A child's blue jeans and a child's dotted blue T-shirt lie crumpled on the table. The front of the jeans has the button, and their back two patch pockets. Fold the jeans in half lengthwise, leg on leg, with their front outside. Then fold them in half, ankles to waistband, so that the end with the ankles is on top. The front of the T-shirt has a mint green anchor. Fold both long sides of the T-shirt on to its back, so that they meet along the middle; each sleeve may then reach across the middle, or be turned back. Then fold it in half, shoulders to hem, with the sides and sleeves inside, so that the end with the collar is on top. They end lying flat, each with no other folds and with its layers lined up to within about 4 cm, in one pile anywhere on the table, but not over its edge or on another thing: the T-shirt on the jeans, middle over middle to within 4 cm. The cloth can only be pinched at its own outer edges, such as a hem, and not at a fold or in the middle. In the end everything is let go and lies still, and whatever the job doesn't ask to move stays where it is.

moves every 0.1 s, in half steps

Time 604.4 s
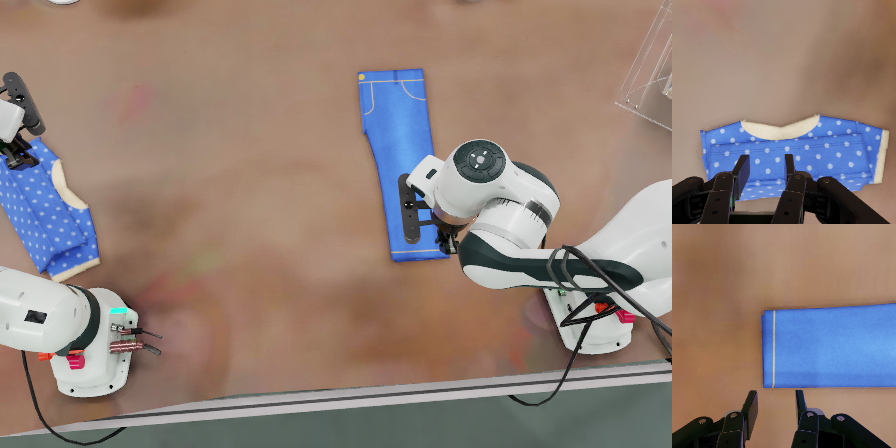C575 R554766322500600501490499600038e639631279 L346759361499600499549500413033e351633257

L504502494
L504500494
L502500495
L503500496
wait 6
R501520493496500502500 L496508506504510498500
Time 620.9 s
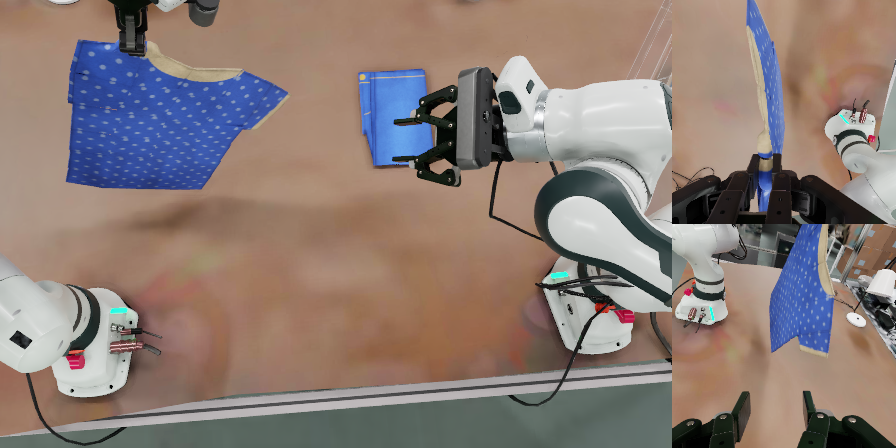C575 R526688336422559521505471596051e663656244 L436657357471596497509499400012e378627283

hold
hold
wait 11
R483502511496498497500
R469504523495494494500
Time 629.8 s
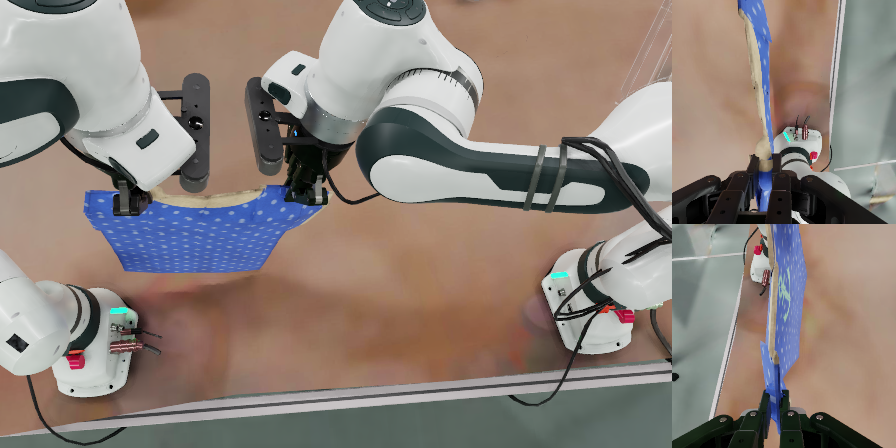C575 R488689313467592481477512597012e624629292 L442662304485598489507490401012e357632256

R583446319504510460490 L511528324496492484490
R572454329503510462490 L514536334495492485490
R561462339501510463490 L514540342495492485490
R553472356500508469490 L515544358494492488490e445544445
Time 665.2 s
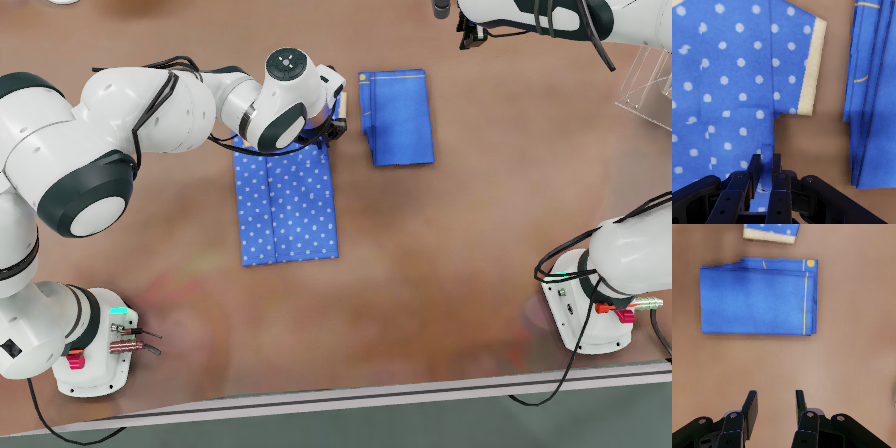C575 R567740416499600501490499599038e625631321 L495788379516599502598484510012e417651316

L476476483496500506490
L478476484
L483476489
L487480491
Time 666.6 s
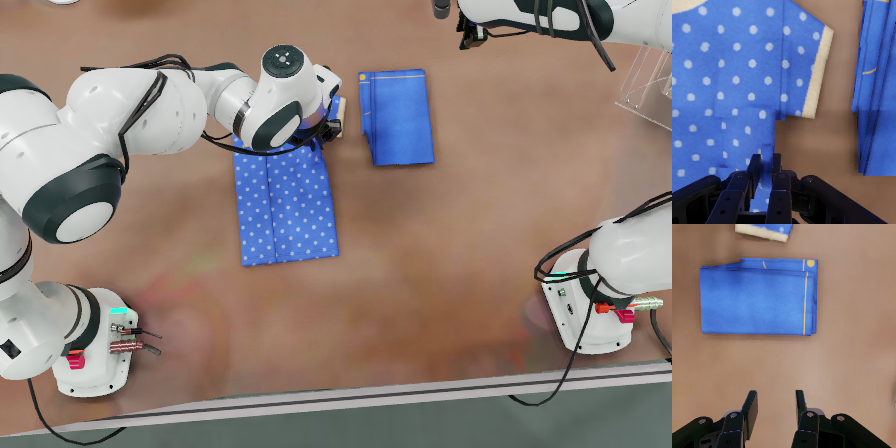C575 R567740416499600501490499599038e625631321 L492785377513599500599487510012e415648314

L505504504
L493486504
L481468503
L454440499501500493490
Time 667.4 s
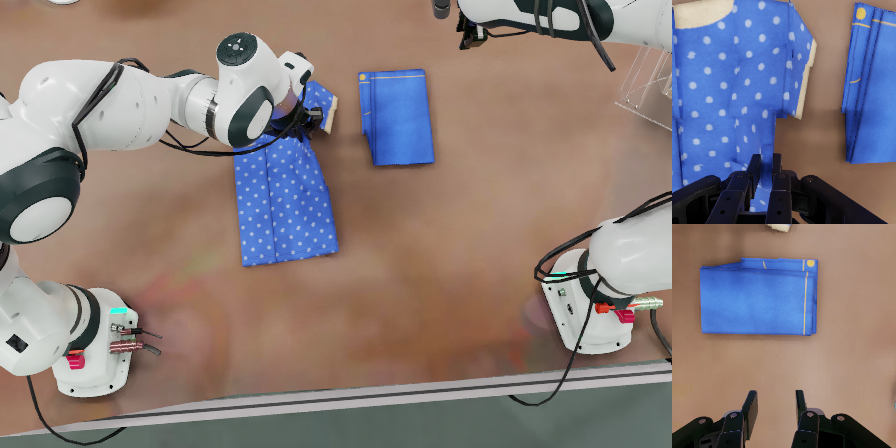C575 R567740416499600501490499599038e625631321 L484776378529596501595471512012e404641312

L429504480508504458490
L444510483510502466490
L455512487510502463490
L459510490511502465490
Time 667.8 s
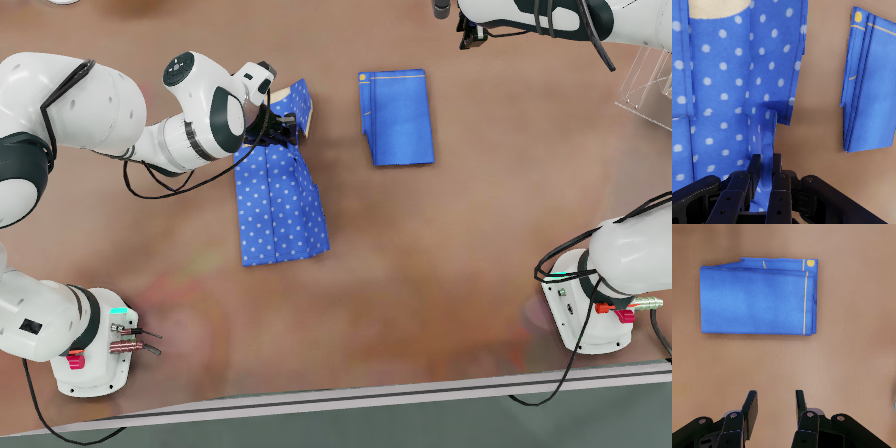C575 R567740416499600501490499599038e625631321 L477778376548588502587453512012e396639315

L459520494510504463490
L463524499511502465490
L463538499509502457490
L477530498508502462490
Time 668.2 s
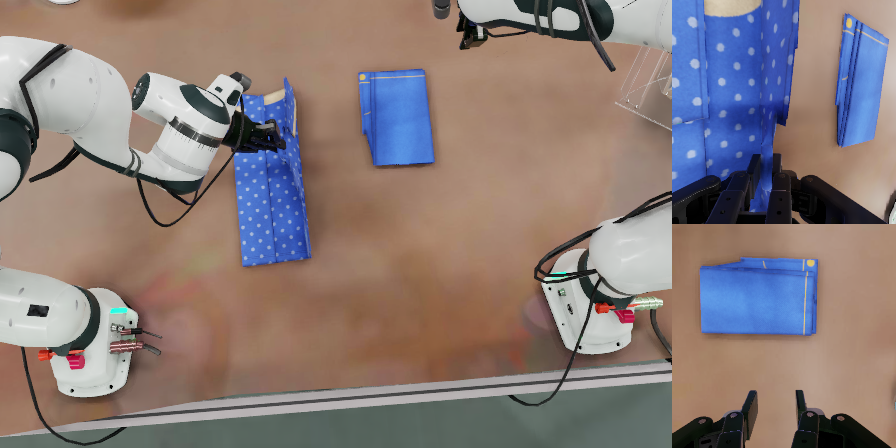C575 R567740416499600501490499599038e625631321 L471782375563578505577437510012e390640321

L479530499508502462490
L484528499509502464490
L492518497506502472490
L495508498507500483490
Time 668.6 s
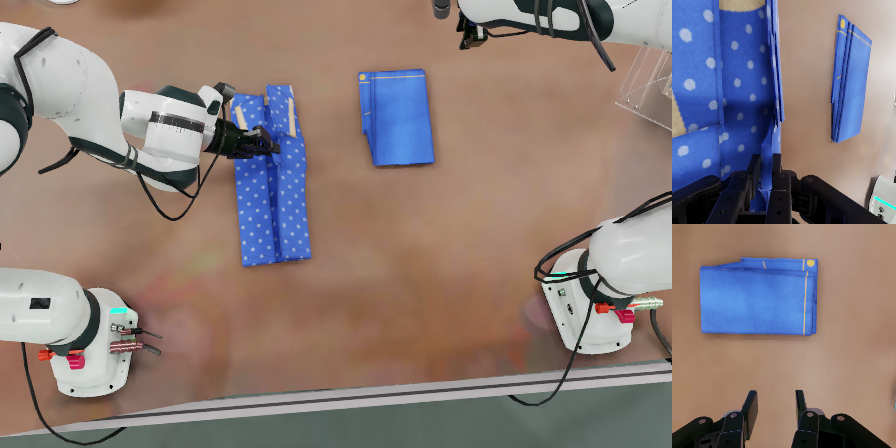C575 R567740416499600501490499599038e625631321 L468787375574567505567426508012e386644327

L500498500506500490527
L504490500505498493527
L504488500506498495527
L503490501506498495518
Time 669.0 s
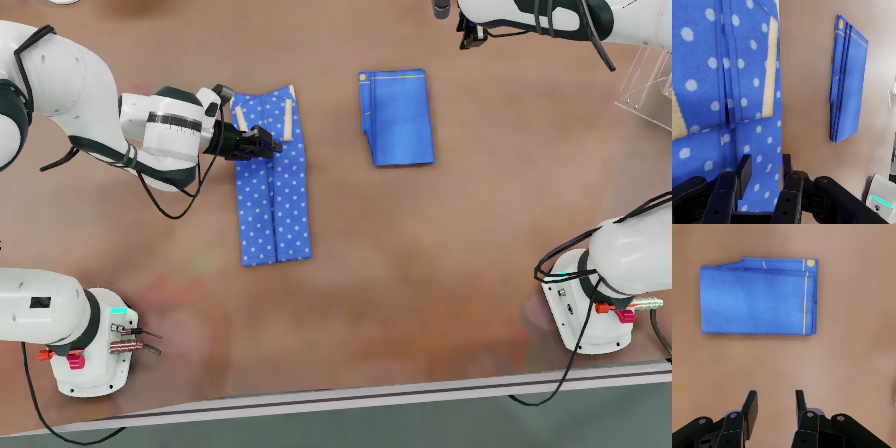C575 R567740416499600501490499599038e625631321 L469787375575565506565424508034e385644328

R482504500 L493474499505500497509
R465508502 L480458497
R424518505500496500500 L466430486506504504500
R390528509500494500500 L454404472511510508500
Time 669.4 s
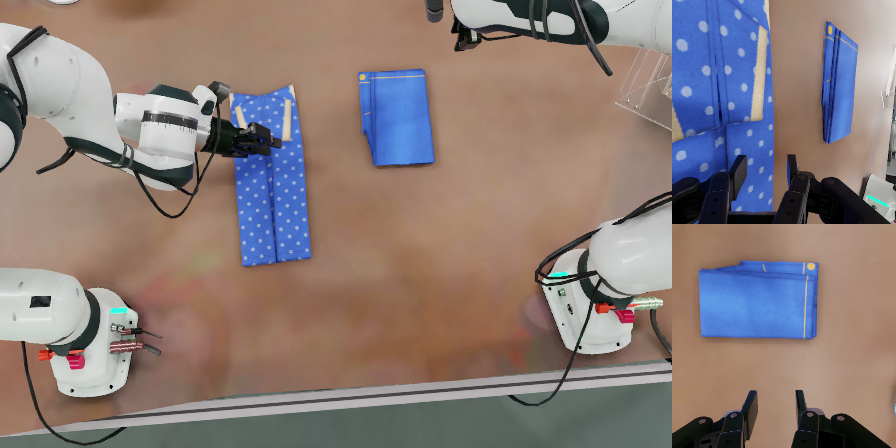C575 R563741415501600502489498599038e624632322 L468783376576564508564423505039e385642324

R353538515498492501500 L462414439523524524500
R331546521497492504500 L472430409534538536500
R318550526496492505494 L480452387541550549500
R315552529494492505494 L486468379546558555500
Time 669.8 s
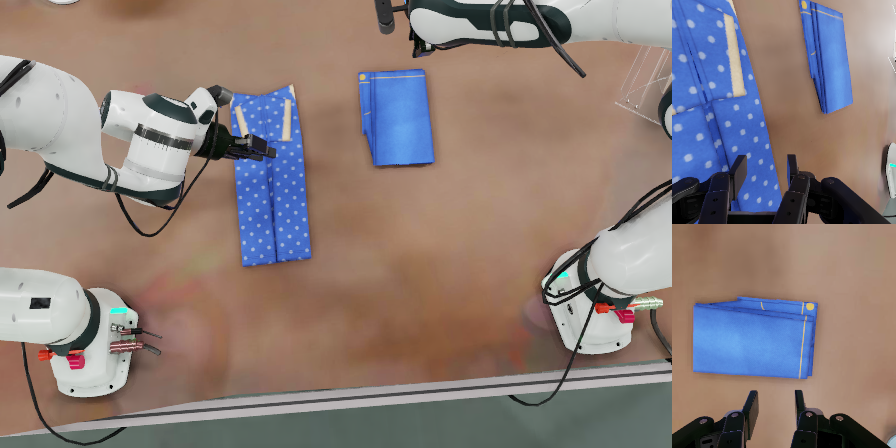C575 R541746415501600504484496599034e618638334 L466774365568573505573434480039e386633308

R316552531493492504494 L486474384547564557500
R318552530492492502500 L485476391546564555500
R322550530491494500500 L484474398543566554500
R323550532493494499500 L486474402540566552500
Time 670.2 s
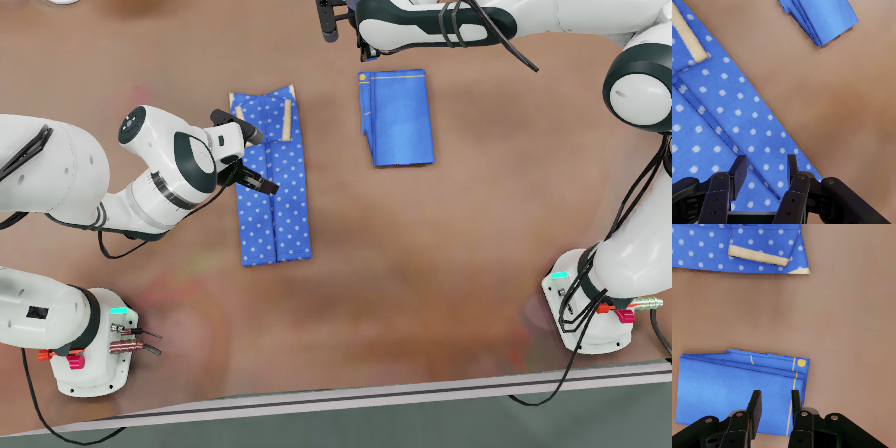C575 R514752416499600504479496598031e606650347 L467773347548588500571461442039e389630291

R326550533493494499500 L487472404537568551500
R326552533495494498500 L486472406534570550500
R336552534497496504495 L488472405529572548500
R345550534501496506495 L487474404525574548500
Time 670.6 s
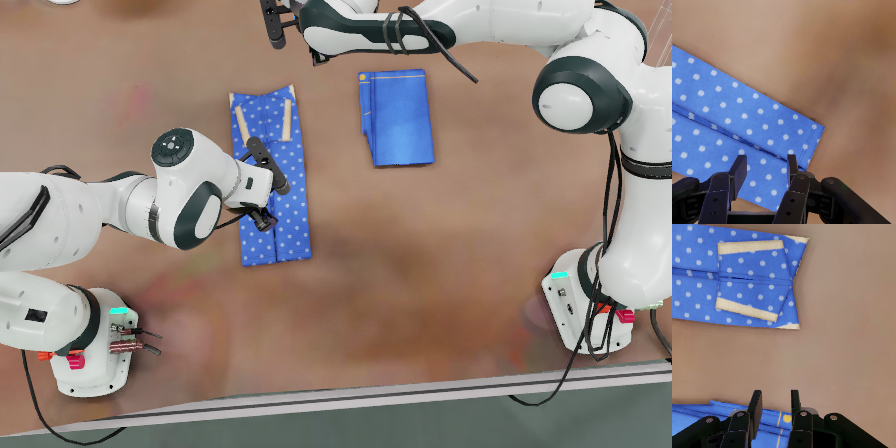C575 R489758418498600504474495596027e590668353 L467770330525597498547485413039e387628277

R378544533504498512500 L487474412520570544500
R408536531506498512500 L489474420516566541500
R449522528505500509500 L495474442513552534500
R476510528503502505500 L503476458509540527500
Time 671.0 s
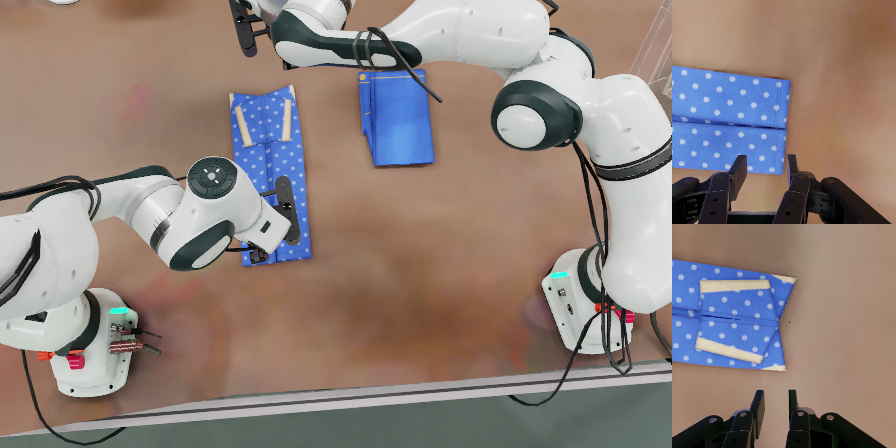C575 R475763419493599507473491596025e581682353 L465769317505600497517497402039e386629266

R492502524 L508480480508524516500
R499500521 L510484493506512508500e503504480
R502504517 L510486502505504504500e503504485
R504506512 L508488507505502502500
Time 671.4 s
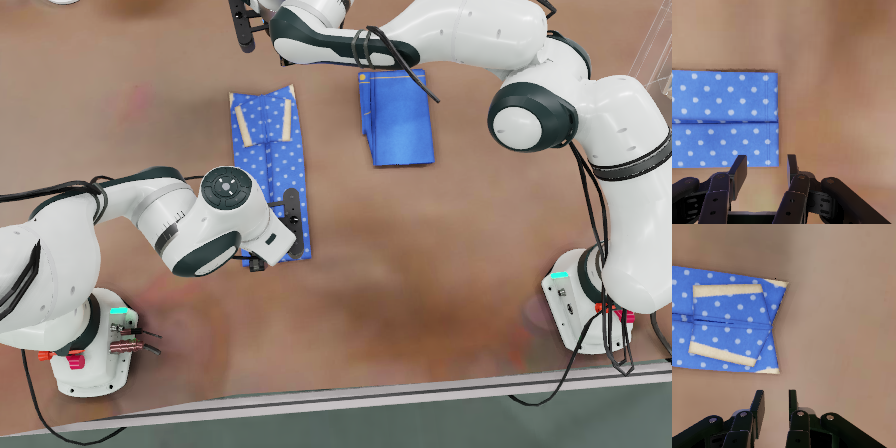C575 R474763421491599508474490596025e580684353 L464768314500600498510498401039e386629264

R505508509 L509486509
R504506503 L511486508
R504502500 L510488506
L506492504
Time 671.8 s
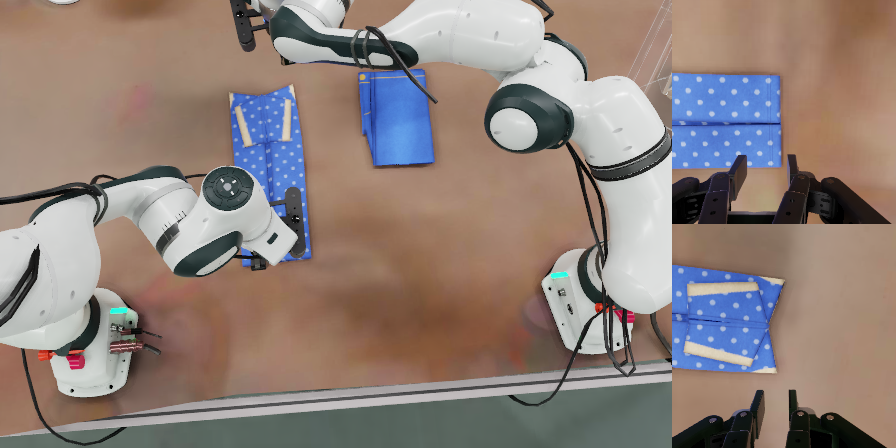C575 R474764422492599508475490596025e580685353 L466767315500600500510500400039e386630263

R502496499 L504496503
R502498499
hold
hold
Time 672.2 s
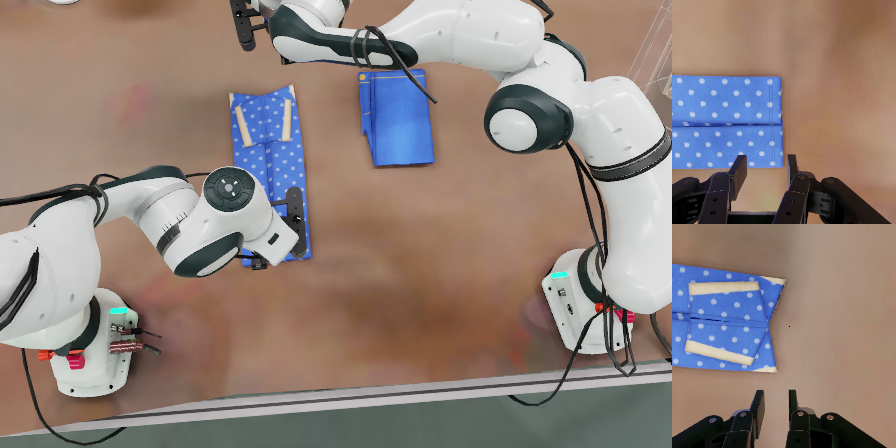C575 R474763422492599508474490596025e579685353 L466766315500600501509501400039e386630262

hold
hold
hold
R498518496500496500500 L503524496496498500500
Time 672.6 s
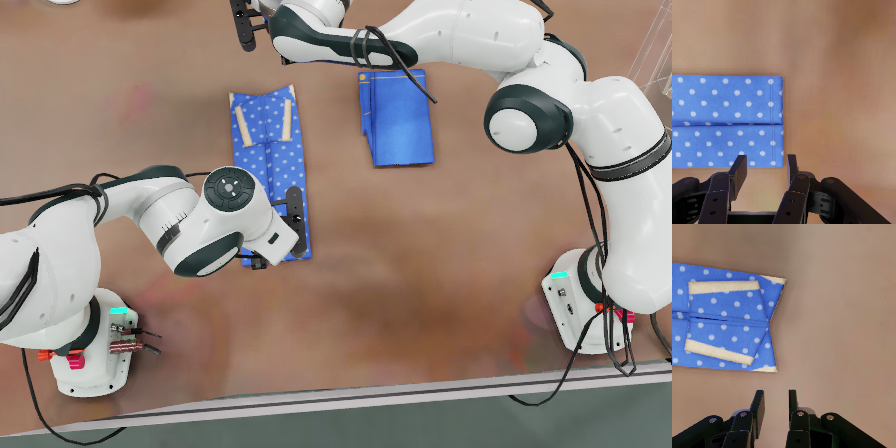C575 R474764422492599508473490596025e579686353 L466766316499600501509501400039e386630263

R495536496502494499500 L507546496491498500500
R490574494505490497500 L514590493483498497500
R483606493510486497500 L529624490477498494500
R478624496513484498500 L537634481469496489500
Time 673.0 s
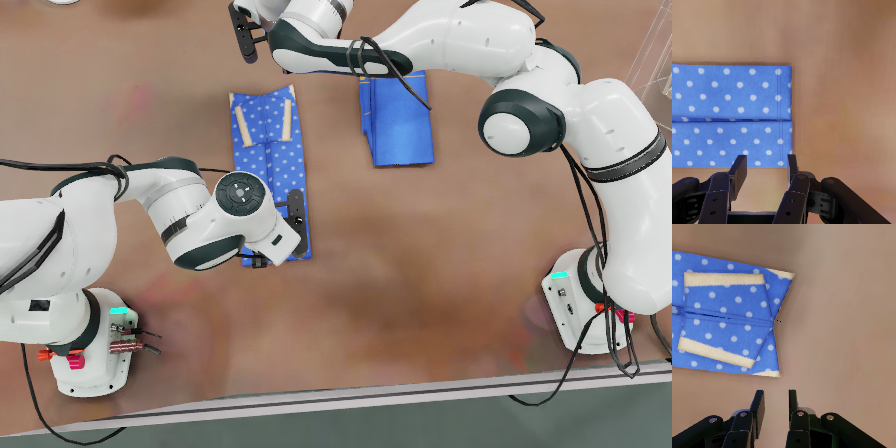C575 R474773421494599508469490594025e578689353 L464775319494600503509503400039e390630277

R477630494515482499500 L544632467463494485500e537556793
R481610498513486500500 L544620459463494485500
R487588500510490502500 L537604459469494489500
R491562505508494503500 L529580465483496493500
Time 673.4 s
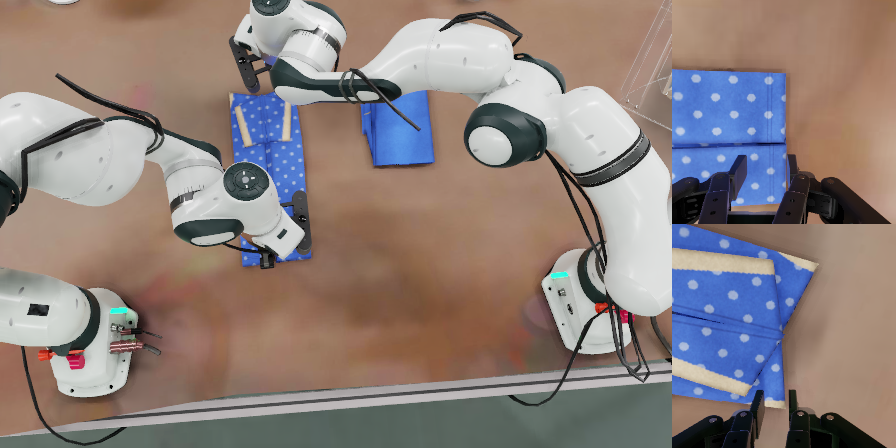C575 R472791419495599512462487592025e575697353 L466791317499599489511489401039e394635309

R493546508506496504500 L526560471490498494500
R494524510505498504500 L520536478497500495500
R493512508505498504500 L517522485
R494512505504498503474 L512512489500500496461
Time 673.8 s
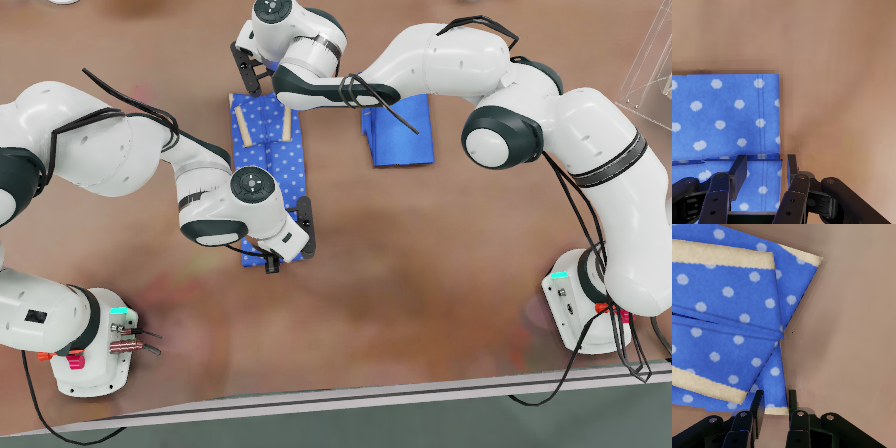C575 R472794420495599513461486591024e575699353 L468795315499599487512487402037e397639315

R494512505504500503474 L510510488500500496461
R494512505504500503476 L508510489497500495464
R495512503502500504486 L503512487498500496474
R495510503502500504487 L501512488498500496483
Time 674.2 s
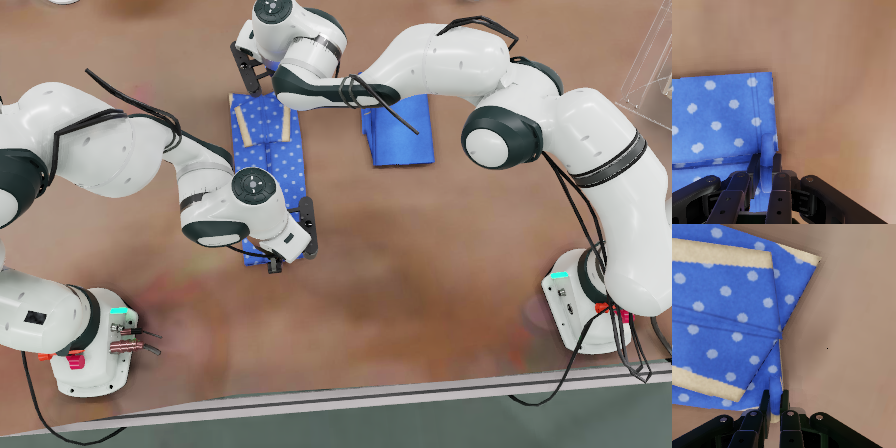C575 R471794420494599514461484591012e575699353 L469795315500599487511487401012e398639315

R496510502502500504487 L499512489498500496488
R503500496500500500487 L499500494498500496488
R508492489496502497490 L496490497496500497488
R512468480 L495466507
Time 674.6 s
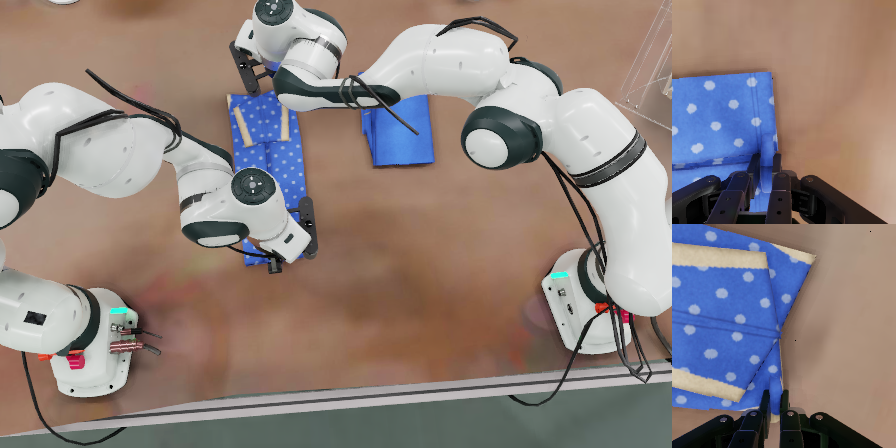C575 R470794421493599515461483590012e575699353 L470795315501599487512487402012e397639314

R517444471 L495444516
R520428465 L489432523
R523414461 L481426530
R521424467 L478444523505504504490
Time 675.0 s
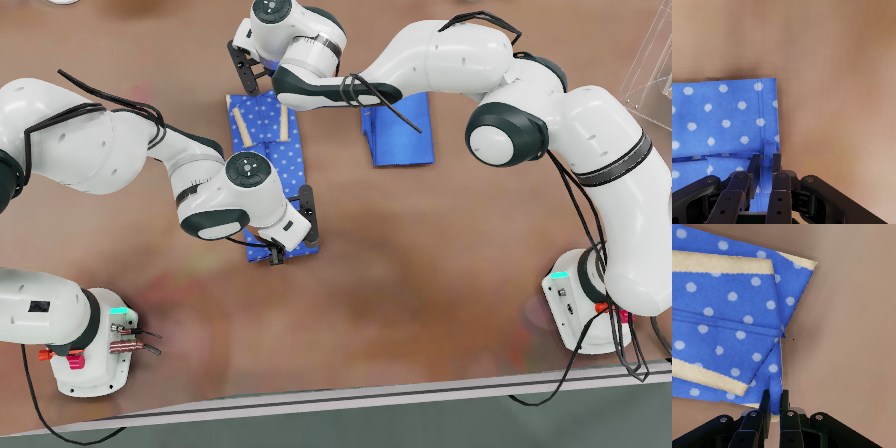C575 R470789419493598516460483590012e575695352 L472788318504599485513484402012e392637312

R524440472496504497490 L478464514505506506490
R524460477496504497490 L477480503504506507490
R522472477494504496490 L479488497501504506490
R518476482495504498490 L480490497500504504490
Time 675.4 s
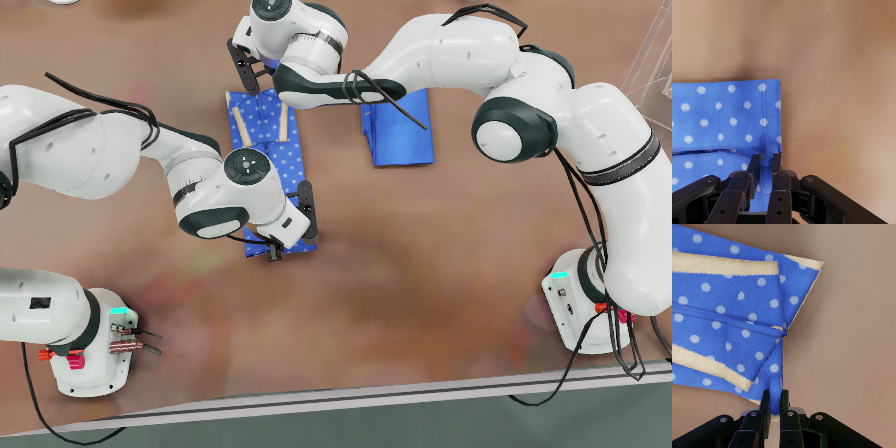C575 R471786418493599516460483590012e577690352 L471785319503599486513486402012e391635309

R514474484495504498490 L481492498
R512474485 L485492501
R512480485 L490494503
R511492486 L495496503
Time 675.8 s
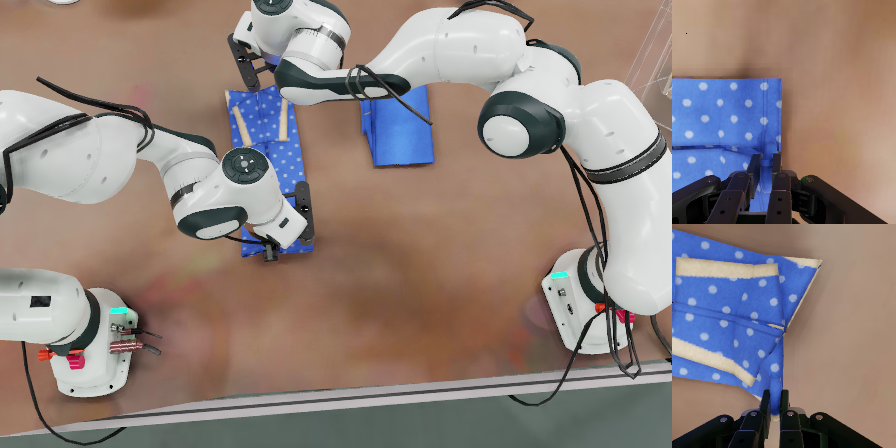C575 R472782417493599515461484591012e578687353 L469784319501599486511486402012e391634306

R508502489
R504508494
R499508498
R496506502
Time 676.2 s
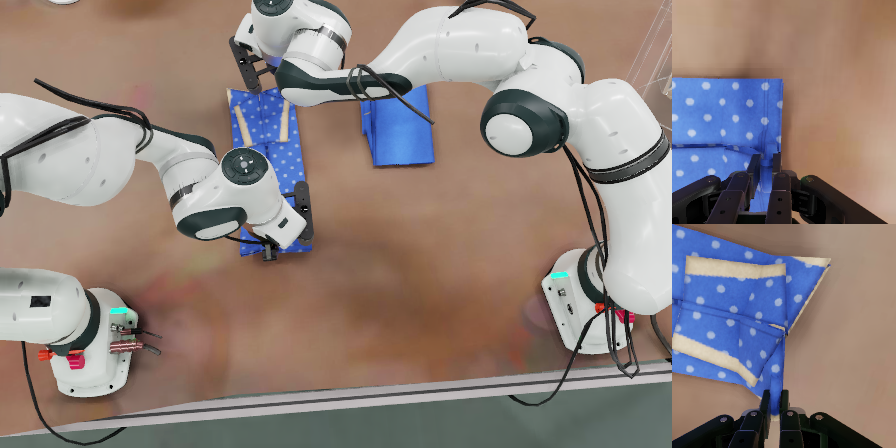C575 R474783415495599514461485591012e578686353 L468784319501599487511487401012e390633305

R496502505
R496502505 L504502498
R496502505 L504502498
R496502505 L504502498
R496502505 L504502498
R496502505 L504502498
R496502505 L504502498
R496502505 L504502498
R493484499491500500490 L504480503509500500490
R492466493481500498490 L502458508521500503490
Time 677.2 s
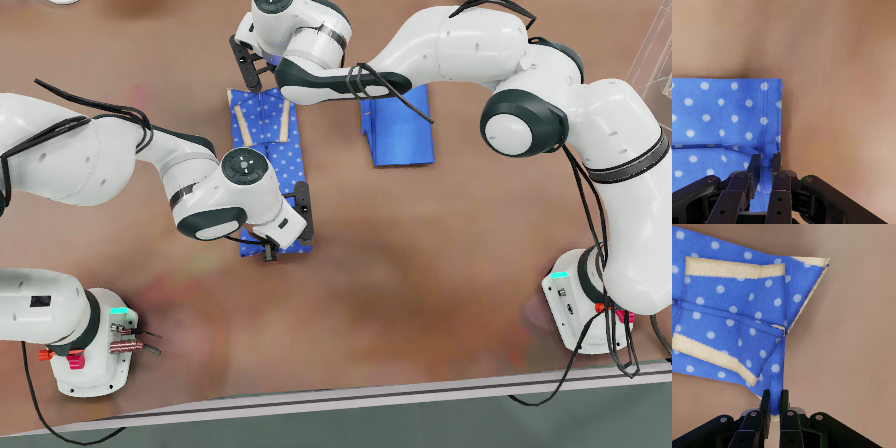C575 R474782415495599511462488592012e578686353 L469784319501599487511487401012e390633303

R492432484474498502490 L502418521536500504490
R494406479471496506490 L498386539548500507490
R504388473474496506490 L491366561552500509490
R517378471475494504490 L487356576553502511490
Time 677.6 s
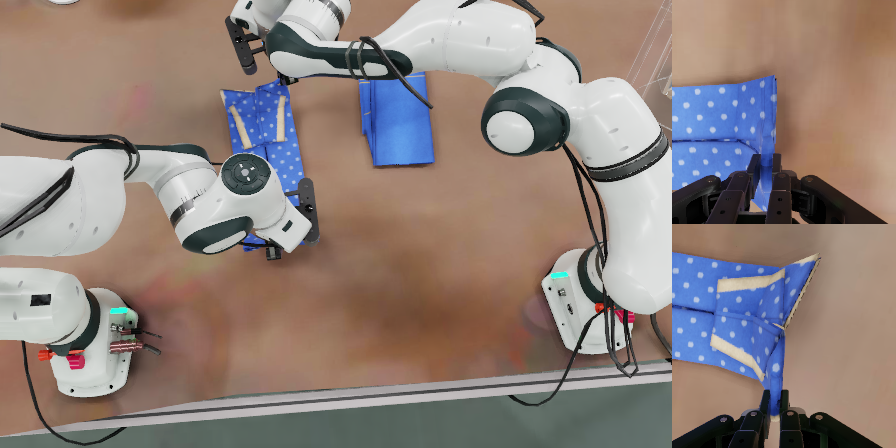C575 R473770412494600498463499593012e579686353 L471771321501600499512499401012e390629282

R533372468479494499490 L495350583545502509490
R540366464481494498490 L502348582534500505490
R544364462485494497490 L507352580526500502490
R547366460486494498490 L509358574519500502490
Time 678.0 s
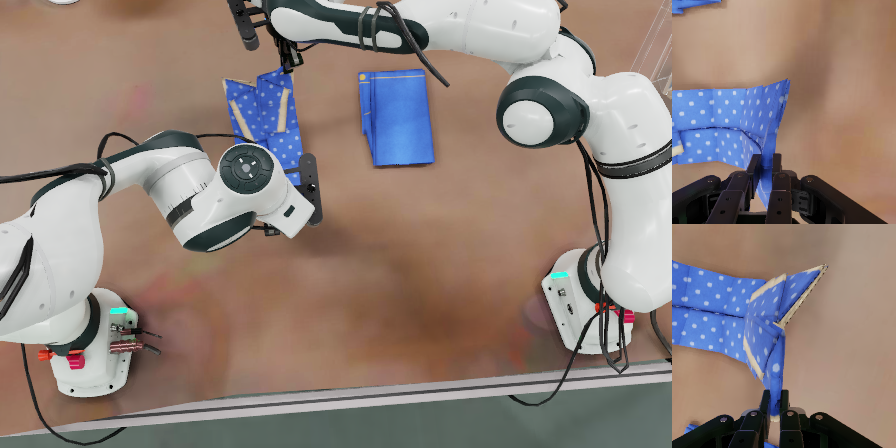C575 R478751408494599488463509592012e582679353 L472751333498599516511516402012e387631260

R553370464487494497490 L516364571517500503490
R559374470487494496490 L522368570515500503490
R579392487487496493490 L541384576515502503490
R594408504489496492490 L557398585513502504490
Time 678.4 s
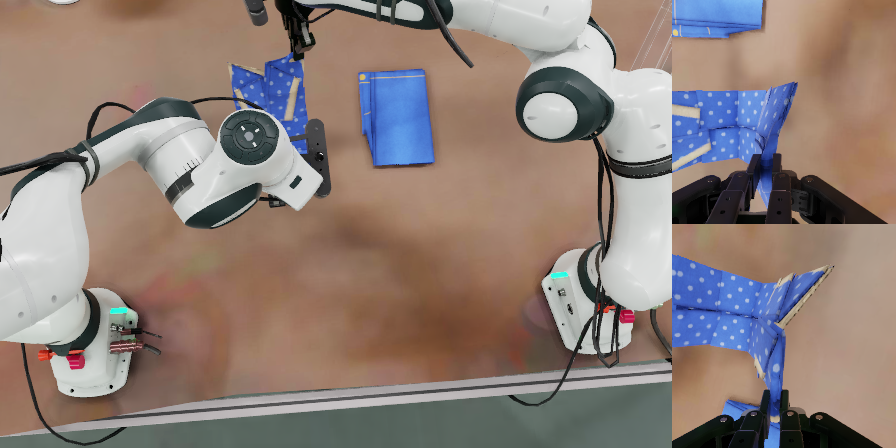C575 R485733404496598481463516591012e586672352 L477734342498597523510523403012e387631259

R609438530489498492490 L578430591509502504490
R620462546490500489490 L599458589
R627484556491500491490 L610482579498500501490
R592496539495498494490 L596490561495498496490
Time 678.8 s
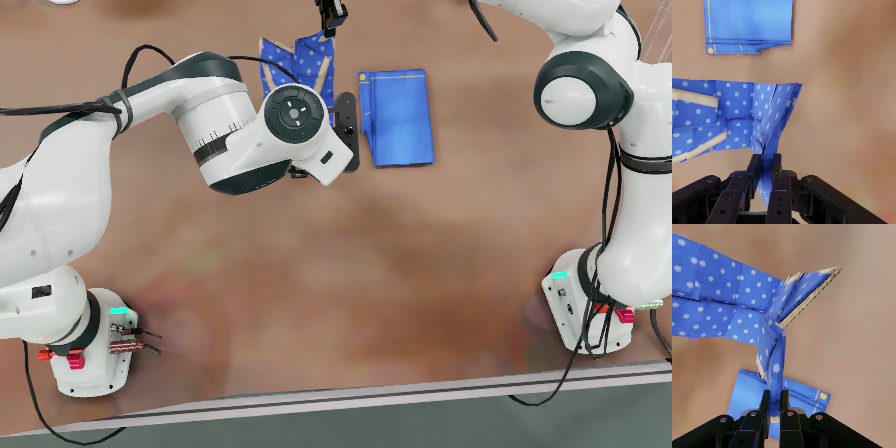C575 R501726412499597476465522591012e593668355 L487728354493595530506531405012e391630275

R593500538497498495490 L605490561490496489490
R600500539499498494490 L613492568490496489490
R617498544499500494490 L625498573489496492490
R630494553 L634508573490496494490
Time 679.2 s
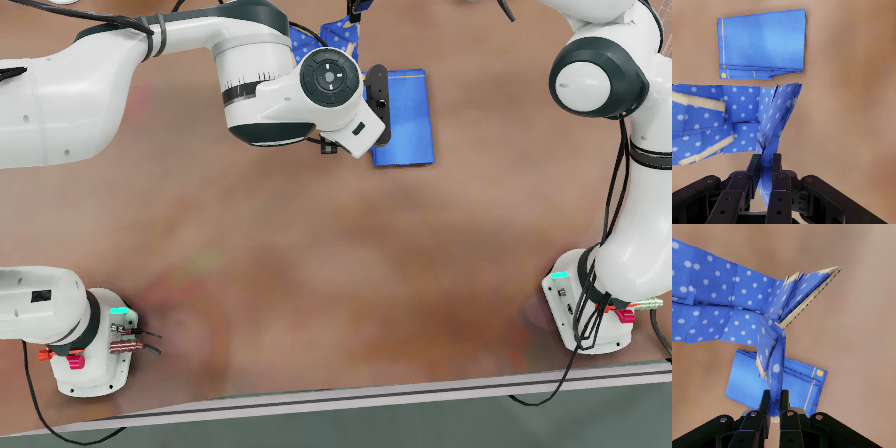C575 R514727421499597474467524591012e599666358 L500725363497596529505529404012e391634305

R639494557500502496490 L636516577491496496490
R640496559 L635516579495496498490
R637498558503502496490 L634510582
R634500555 L632508583500496500490
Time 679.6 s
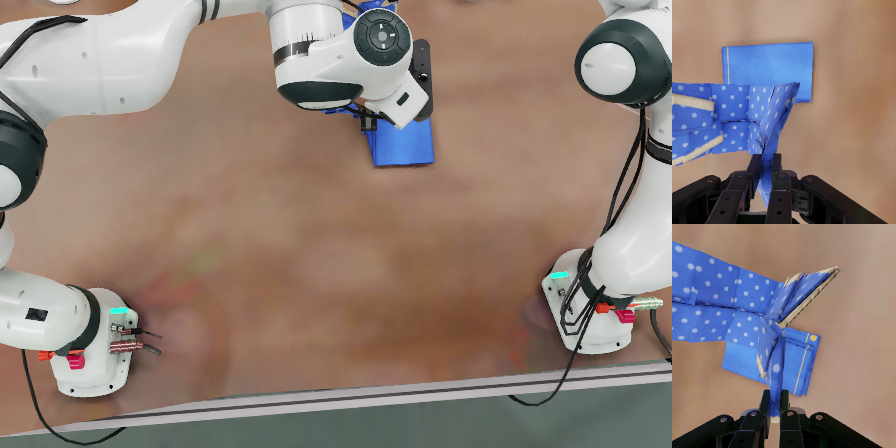C575 R533726432499596474469525592012e608663361 L518726373498597525505525403012e403647323

R631500554503502496490 L633508585
R614504547 L619524574503500501490
R599506539 L604538564505500502490
R574510527 L581568544510500502490
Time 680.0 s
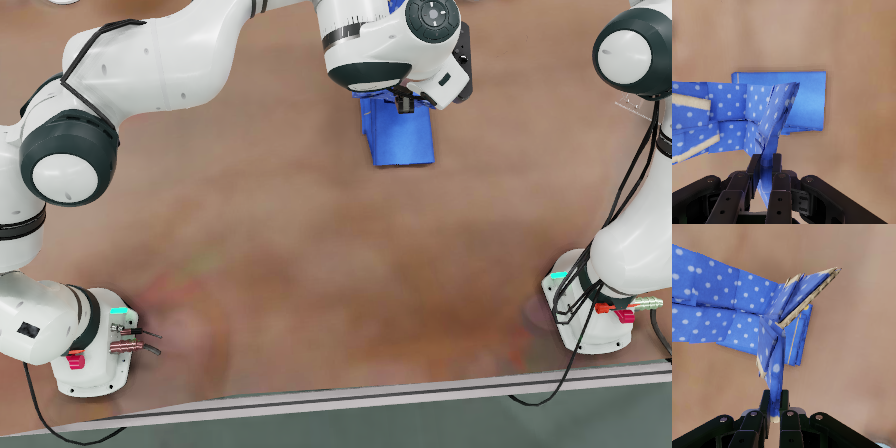C575 R549727441499596474471525593012e615661362 L533729382499597526504526403012e418662327

R558514517 L563588531513500503490
R537516506503498496490 L541598515514500502490
R524518499 L530598505518498500490
R513518495505498497490 L522594500519496497490
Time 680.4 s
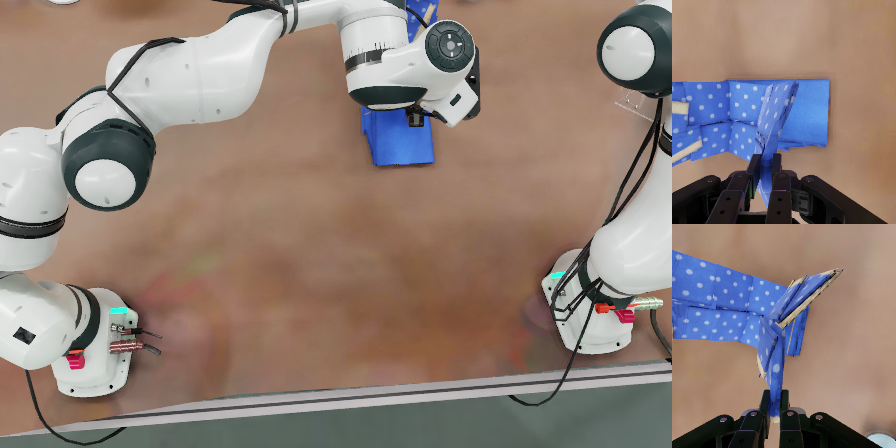C575 R553729442499596473472526592012e617661363 L538745382497596528503528404012e425670328

R511518495506498499490 L515592495521496496490
R512518492508498498490 L511590490521498496490
R515514490508498498490 L508588489523498497490
R517512485510498497490 L507588487523498497490
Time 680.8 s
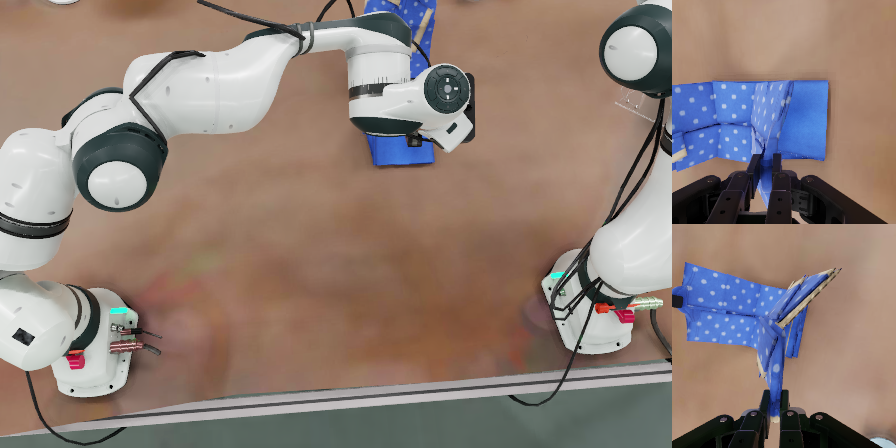C575 R553732442499597474471525593012e617660362 L539759380496594534503534406012e427673328

R517510480511498499490 L507590487523498497490
R517508476513498498490 L509588487522498495490
R519506472513498498490 L510586488522498495490
R519506470513498498490 L510582488521500494490
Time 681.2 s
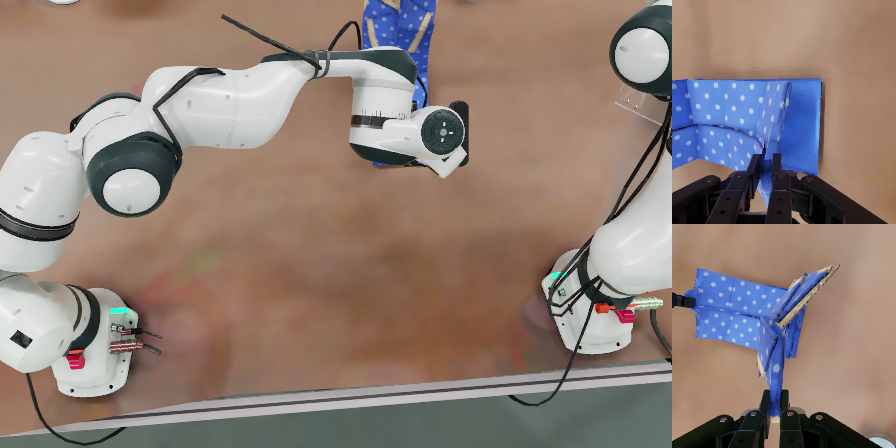C575 R553733441499597478471521593012e619656359 L539773377495591541503541409012e429676328

R520506469511498499490 L511578490521500494490
R519506470511500499490 L509570491520500494490
R517506471511500499490 L510564493517500494490
R515504477509500500490 L512542496514500493490
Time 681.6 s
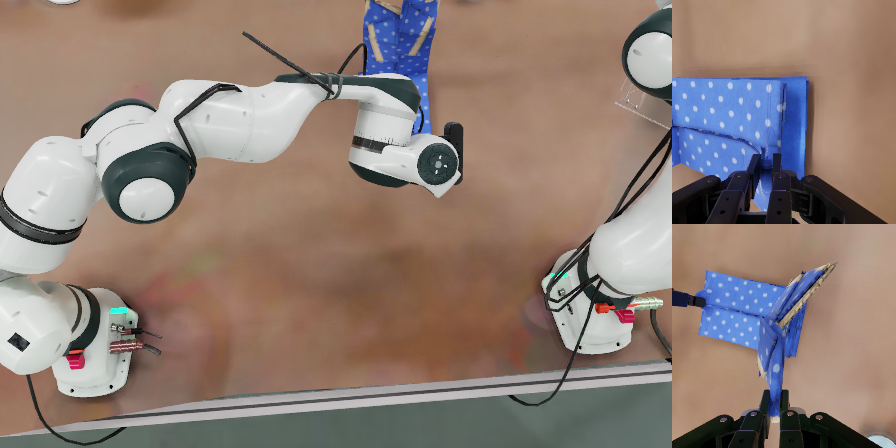C575 R554734438499598481471518594012e620652355 L538784375494589546503546411012e432679327

R515502481506500499490 L512522501512500494490
R512500485 L512506505510500493527
R511500490 L513496507508500494527
R509500491 L513494507508500494527
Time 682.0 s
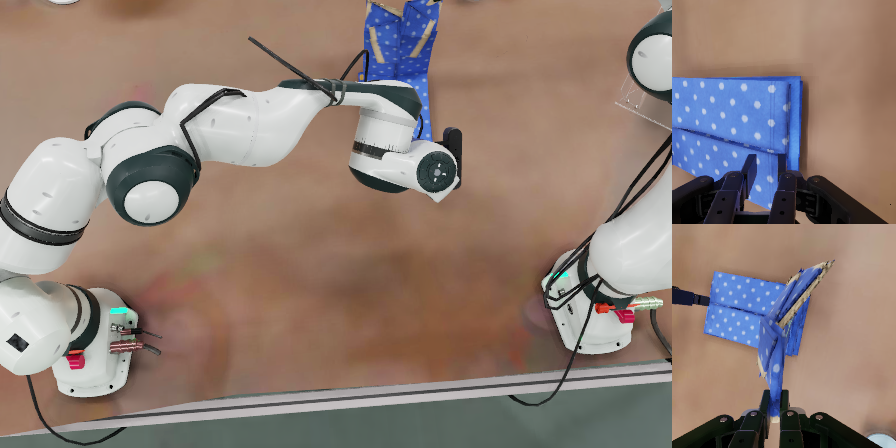C575 R554734437500598482471518594012e621650354 L539786374494588547503547412025e433681326

R507500492 L513494507508500494518
R508500489 L510496506508500494509
R506500490 L507498501504500495500
R503502492 L502498499
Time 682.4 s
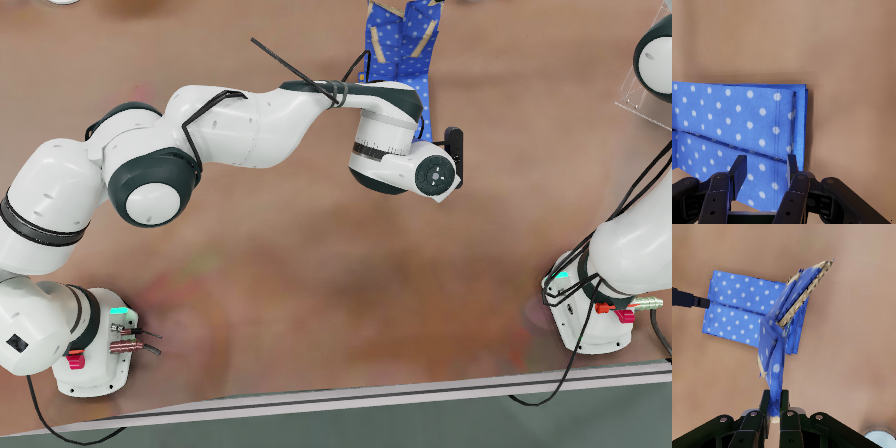C575 R555734436500599483471516594012e622648352 L540786375497587550504550413039e433681326

R501502497
L496496500
L496496500
R497502504 L496496500
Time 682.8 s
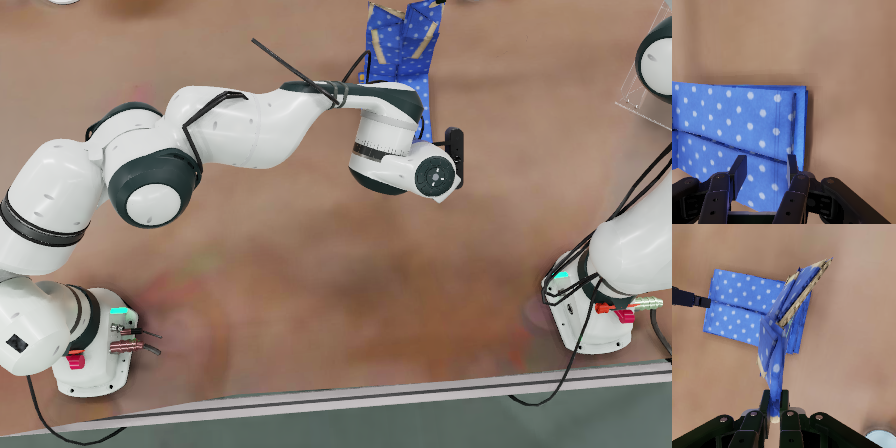C575 R556734436500599483471516594012e622648351 L541785375497587550505550413039e433681326

R497500504 L495498498
R497500504 L496498497
R497500504
R497500504
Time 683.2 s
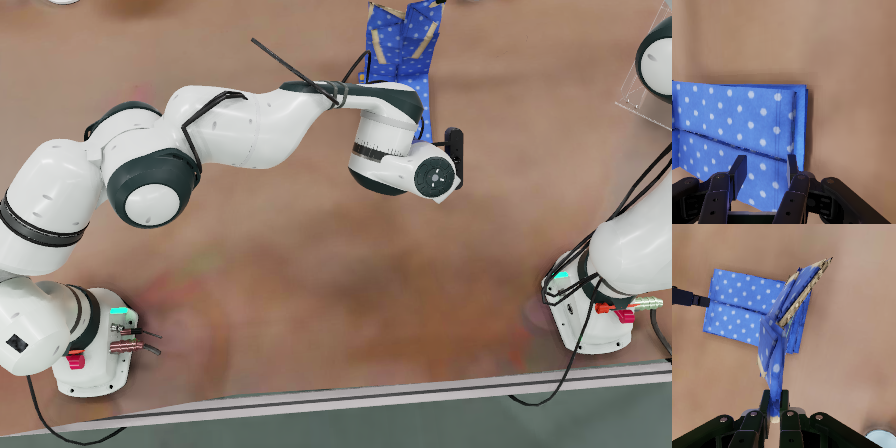C575 R556734436500599483471516594012e622648351 L540785375497586550504550414039e433680326

R497500504
R497500504
R497500504 L498502501
R497500504
R497500504 L499484494
R497500504 L500464487
L487434480
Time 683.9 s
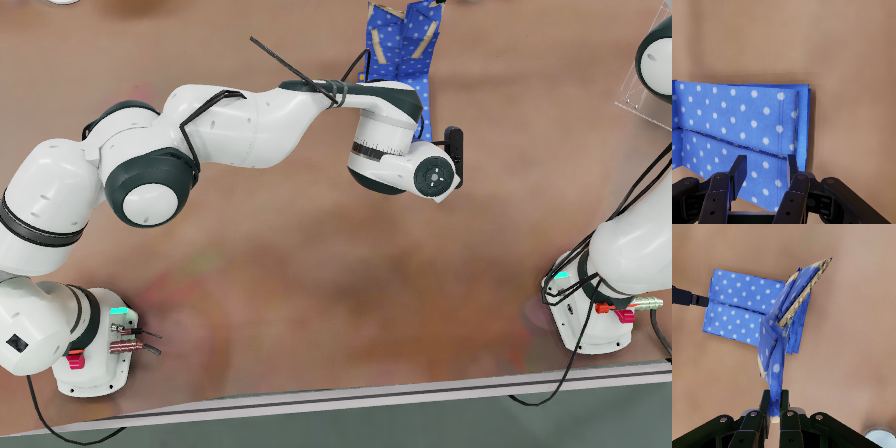C575 R555734436500599484471516594012e622648351 L540783375498586551504551414039e432678326

L472412472494500501500
L425410476485500501500
L380414485477500503500
R499500480509506500490 L341424496471500504500
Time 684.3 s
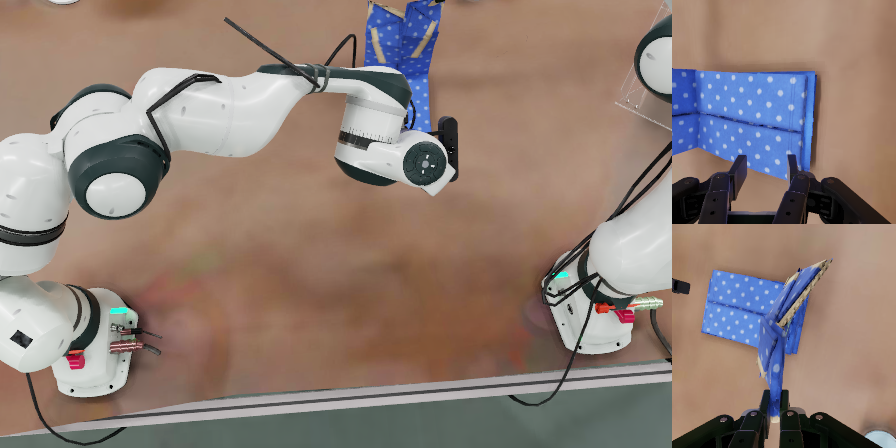C575 R555734437499599484471515595012e622648351 L533771373498589546506546411039e424667326

R501498463517512498490 L319430502466504504500
R505500430533524499490 L311432500465504502500
R518500399546534497490 L313430494465506502500
R531512372556540496490 L317428490467506501500
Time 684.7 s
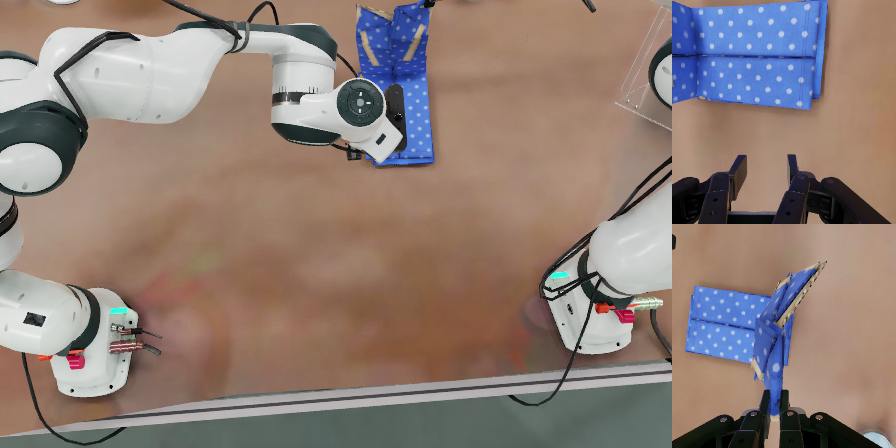C575 R549735433494600498480501598012e623641342 L506762376497596529508529405039e402650327

R548526357560542494490 L325424488469508500500
R561552347561540496490 L331422490470508498500
R572576346562540498490 L334420492471508497500
R571588358561536500490 L345422496474508498500
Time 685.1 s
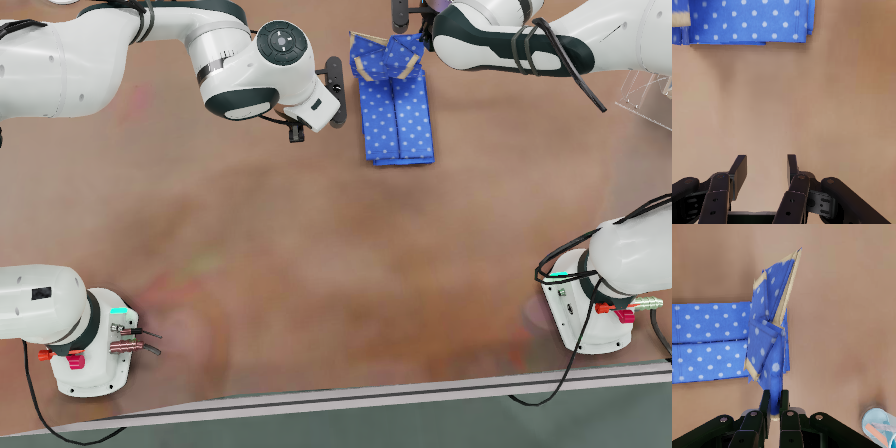C575 R548741415494596526498474596012e623631317 L479753376498599510509511401039e385637317

R567586372560532503490 L358424498479508497500
R555580389555526506490 L394434498486510498500
R549558421541520506490 L442450496494510501500
R546560427539518507490 L464456491496512502500
